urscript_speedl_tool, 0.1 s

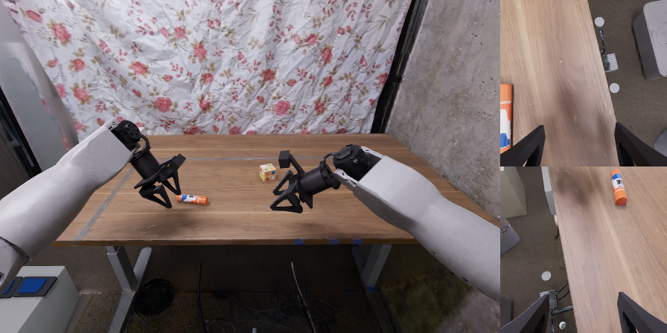R 70 413 511, -77 62 17, 21 -1 98, 57. L -218 440 549, 49 87 -11, -21 -1 -98, 58. Base. Camera 549, 0 52 85, 100 0 0

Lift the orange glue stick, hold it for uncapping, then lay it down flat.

speedl(in_tool([0.000, 0.000, 0.000, 0.00, 0.00, 0.00]), a=5) # right
rq_move(91) # right
speedl(in_tool([0.000, 0.000, 0.000, 0.00, 0.00, 0.00]), a=5) # left
rq_move(90) # left
set_base([0.047, 0.000, 0.00])
